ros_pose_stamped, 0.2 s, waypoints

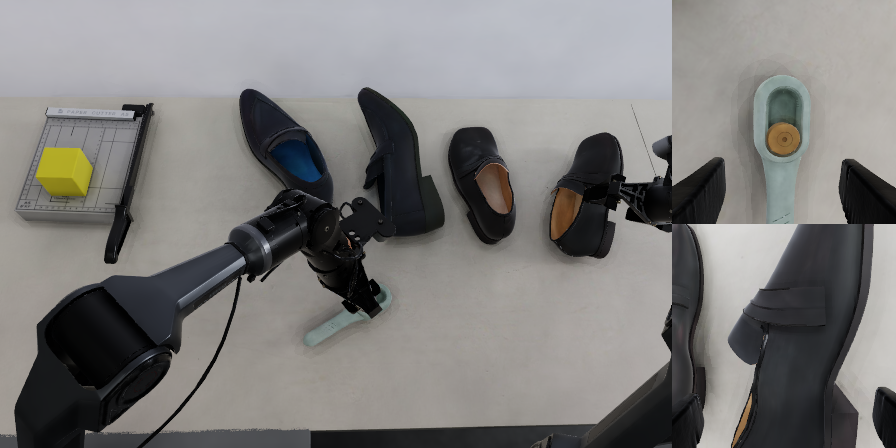R 418 -504 106, 46 32 -83, -12 -90 -41, 95. L 282 -66 96, -2 -34 -94, -83 -52 21, 61. Camera -11 3 859, 47 -5 -88, -4 -100 4
right_pose: {position: {x: 0.4175, y: -0.5037, z: 0.1056}, orientation: {x: -0.950, y: 0.107, z: -0.219, w: 0.193}}
right_gripper: {position: 0.0953}
left_pose: {position: {x: 0.2824, y: -0.0656, z: 0.0960}, orientation: {x: 0.869, y: -0.464, z: 0.073, w: 0.159}}
left_gripper: {position: 0.0612}

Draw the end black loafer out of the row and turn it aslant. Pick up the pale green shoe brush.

right_pose: {position: {x: 0.4175, y: -0.5037, z: 0.1057}, orientation: {x: -0.950, y: 0.107, z: -0.220, w: 0.193}}
right_gripper: {position: 0.0952}
left_pose: {position: {x: 0.2841, y: -0.0716, z: 0.0904}, orientation: {x: 0.868, y: -0.463, z: 0.078, w: 0.162}}
left_gripper: {position: 0.0602}
